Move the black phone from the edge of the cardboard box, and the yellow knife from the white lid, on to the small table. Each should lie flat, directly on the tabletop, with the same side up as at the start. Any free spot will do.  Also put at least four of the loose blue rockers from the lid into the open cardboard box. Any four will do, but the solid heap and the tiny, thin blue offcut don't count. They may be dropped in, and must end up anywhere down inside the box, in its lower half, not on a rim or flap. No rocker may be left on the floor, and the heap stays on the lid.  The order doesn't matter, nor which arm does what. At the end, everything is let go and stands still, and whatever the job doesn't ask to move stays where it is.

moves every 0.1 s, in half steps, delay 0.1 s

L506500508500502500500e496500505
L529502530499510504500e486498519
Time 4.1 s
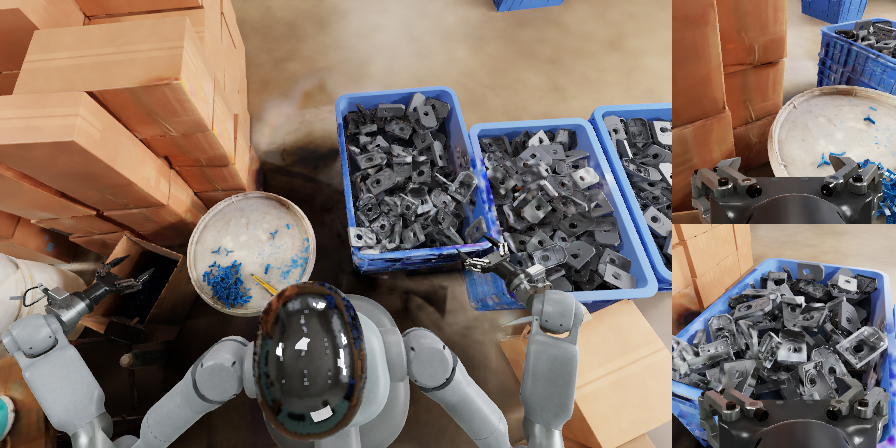C570 R601736321463557574590501544097e606705179 L347738305536558573591497458097e374709181

L559504560500520506500e470496537
L594504588501530511500e458490556
L625506599500538515500e449484572
L654508604499546518500e443476589
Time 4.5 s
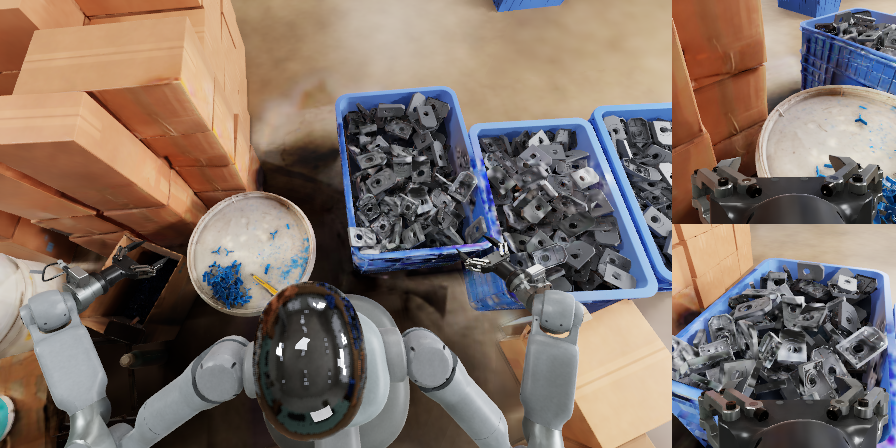C570 R601736321463557574590501544097e606705179 L360739318543560567583502445097e368708189

L679510599499552523500e441466603
L697512581501556525500e446452615
L709518556501560530500e452438621
L709526527500562534500e463424627
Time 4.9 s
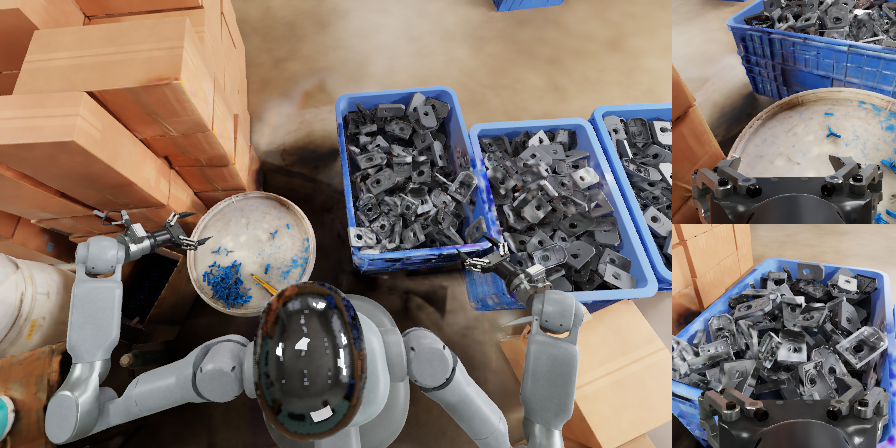C570 R601736321463557574590501544097e606705179 L396742337553569549557514419097e357699211

L700536494502562536500e475410628
L679546463501562538500e492398623
L655560432498560539500e507388619
L614564414498556541500e523376610
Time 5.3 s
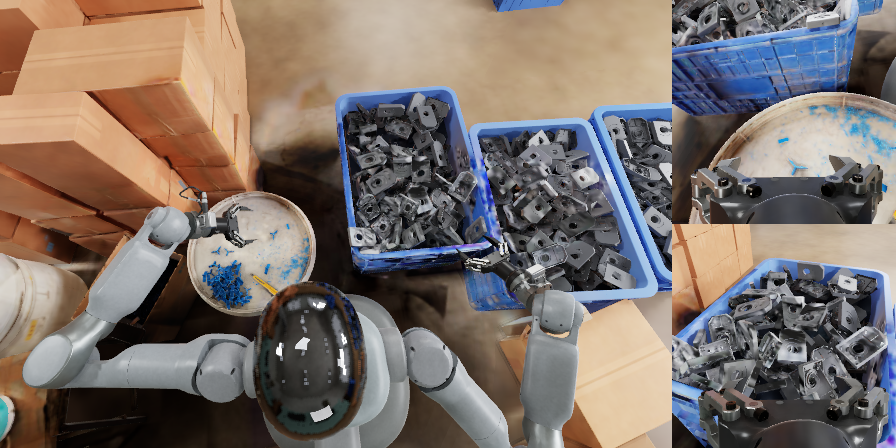C570 R601736321463557574590501544097e606705179 L434749336550582527513524404097e353681237

L577570398496552541500e539372598
L541568393494548540500e552374583
L506562391493542538500e561380567
L482552396493536536500e568386550
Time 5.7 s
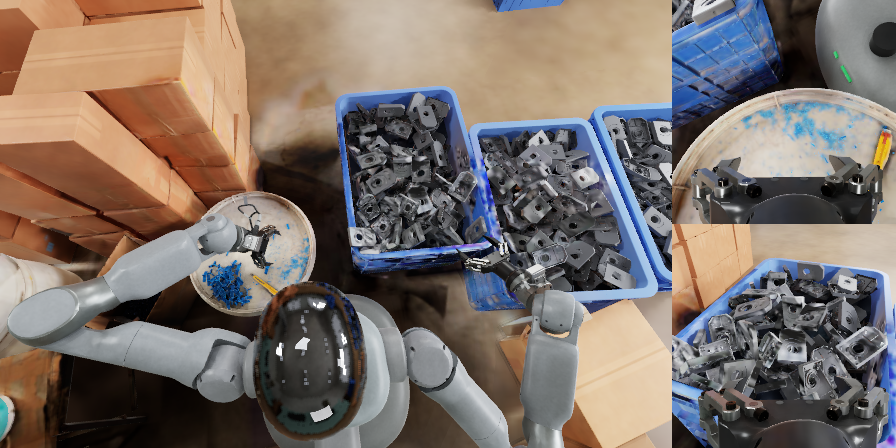C570 R601736321463557574590501544097e606705179 L447763317531594511472520406097e361655256

L461542402494528534500e572396539
L452532412493522531500e571410528
L449522426494518527500e565424520
L453514442495514522500e555440513
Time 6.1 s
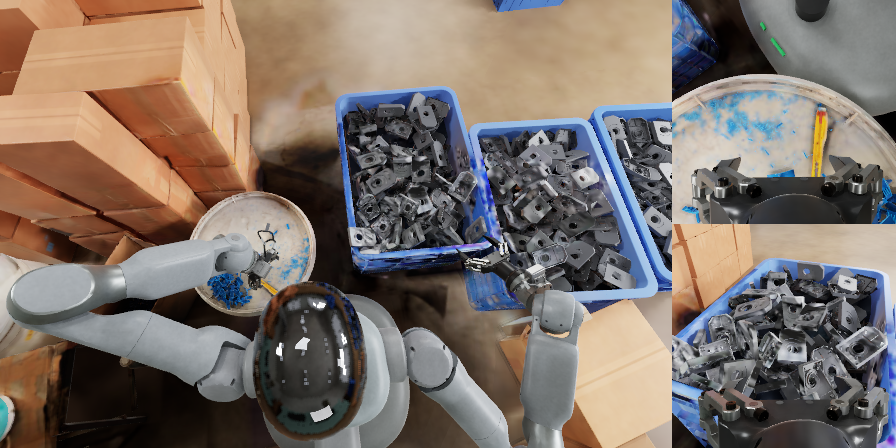C570 R601736321463557574590501544097e606705179 L440771300510599503452507413097e375635264

L463508457495508515500e543458505
L479504475498504508500e525476501
L490500491e511490499
L497500495
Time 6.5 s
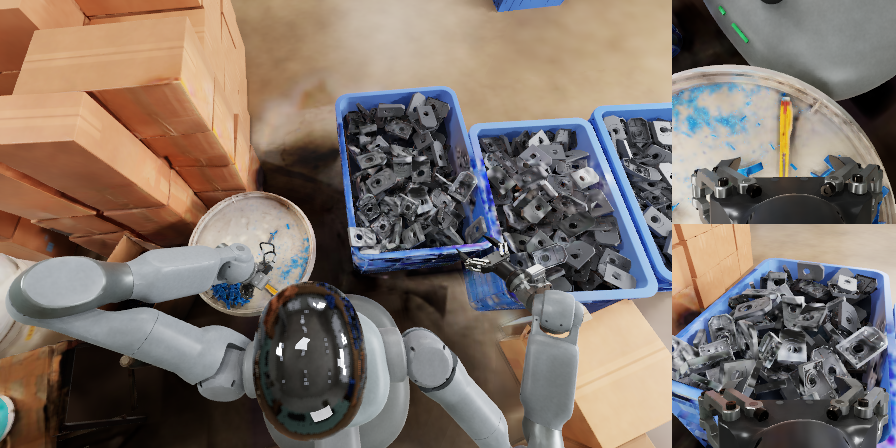C570 R601736321463557574590501544097e606705179 L434772293501600500447501415097e382627265

hold
hold
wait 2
L499506502499502502460
L499514504499502502460
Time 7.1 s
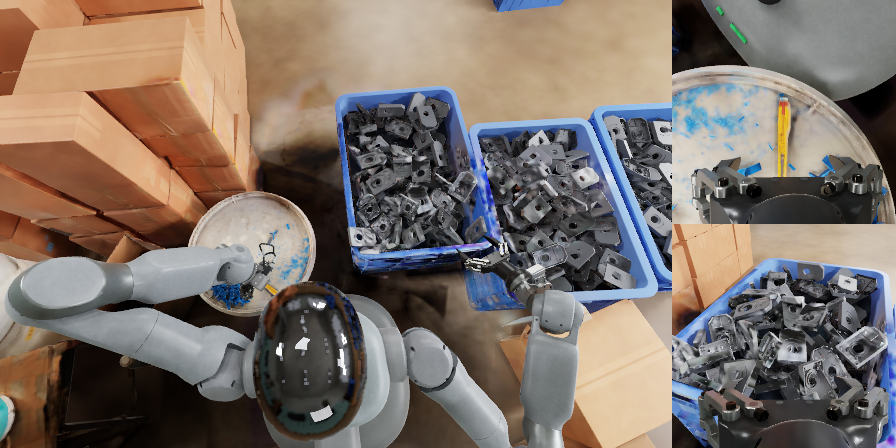C570 R601736321463557574590501544097e606705179 L434773292501600500446500416092e383627266

L498530506500504500460
L496544507500504500467
L497552503500500500479
L498552501500498500490
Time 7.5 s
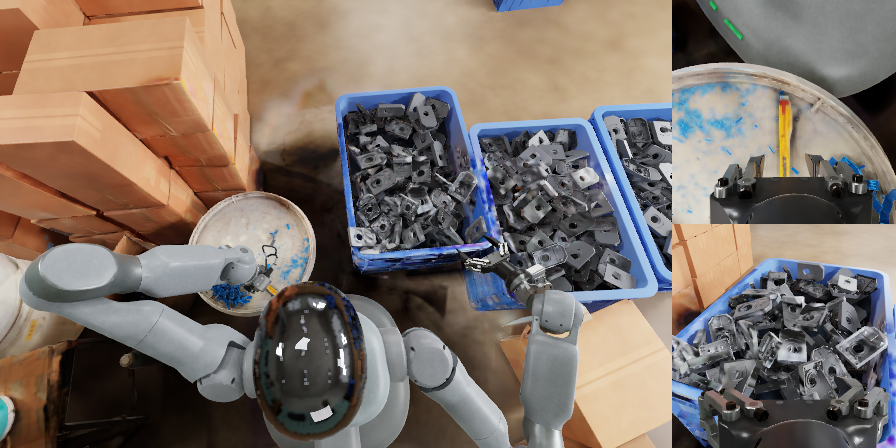C570 R601736321463557574590501544097e606705179 L433779293500600500444501417041e383631272

L498536499
L499524502
L501512504
L499504504e508498507
